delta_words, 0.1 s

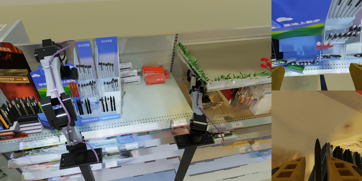R 554 965 1101, 70 71 -4, 29 -33 -90, 27. L -367 555 732, -7 87 49, 99 0 15, 93. Camera 1004, 0 66 76, 100 0 0

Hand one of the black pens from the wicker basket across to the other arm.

R left 2 down 5 tipnear 1 open 1 L right 0
